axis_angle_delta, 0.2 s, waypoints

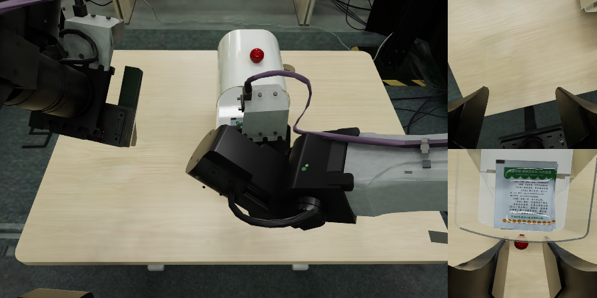R 255 49 121, 85 2 -52, 5 -100 4, 40. L 255 278 205, 55 -15 -82, -26 -97 0, 84. Camera -42 107 567, 59 -1 -81, -1 -100 1

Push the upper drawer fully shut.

right position: 6.2 0.6 2.1; rotation: 0.93 -0.29 0.24 1.8; gripper: 3.9
left position: 0.0 0.0 0.0; rotation: 0.52 -0.35 0.78 0.4; gripper: 8.5
